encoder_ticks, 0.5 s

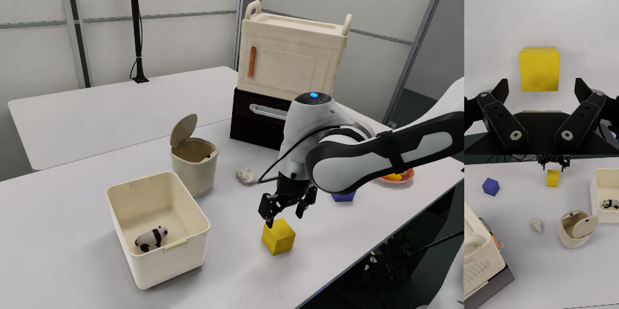R joints 25 -19 -1 -149 -2 130 34, 372 168 90, 0 -1 -100, -14 -99 1, 88. Camera -14 634 674, 67 -49 -56, -54 -84 9
2334,1827,2041,350,2025,3525,2435,88

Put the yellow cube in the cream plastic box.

2334,1842,2039,352,2028,3543,2432,88
